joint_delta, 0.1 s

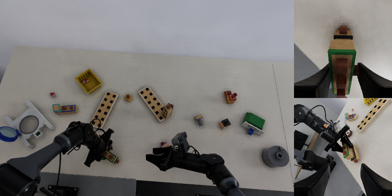R joints 19 74 -22 -84 -55 101, 179 -57 176, 17 91 -38, 50 -41 -76, 55. L joints -23 94 -43 -21 47 -71, 190 140 63, -14 -22 -97, 88 -48 -2, 42. Camera 71 -36 966, 39 2 -92, 6 -100 0

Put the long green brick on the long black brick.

R500500500500500500501 L495500506501491498458
